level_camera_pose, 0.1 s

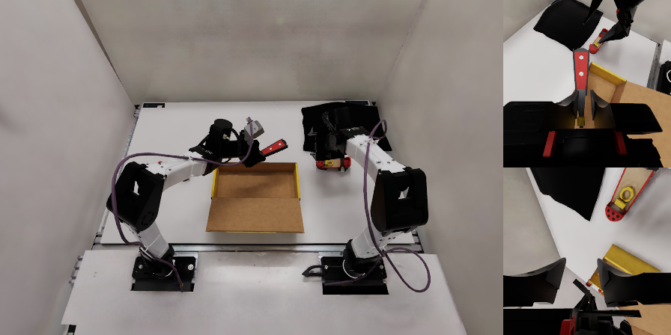R 214 797 616, -5 82 57, 7 58 -81, 63. L 18 781 563, 84 38 39, 45 -9 -89, 24. Camera 946, -2 84 54, 100 2 0
R553699404495582557507558419063 L505695391584538539545491411024

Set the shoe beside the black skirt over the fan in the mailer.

R561706401498594534496534406068 L507698384591533523523504403000
